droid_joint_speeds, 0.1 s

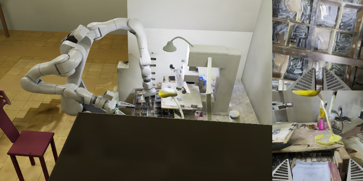R joints -143 5 9 -166 6 -23 7, 357 -261 155, 94 0 -35, -1 -100 -2, 119. L joints -35 24 141 -104 94 -41 -2, 461 133 -82, 15 -1 -99, 97 19 14, 14. Camera 514 -1551 1217, -8 82 -56, 99 10 0

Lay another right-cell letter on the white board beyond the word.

[0.00, 0.00, 0.00, 0.00, 0.00, 0.00, 0.00, 0.01, 0.11, -0.11, 0.02, 0.20, 0.11, 0.05, 0.15, 0.93]
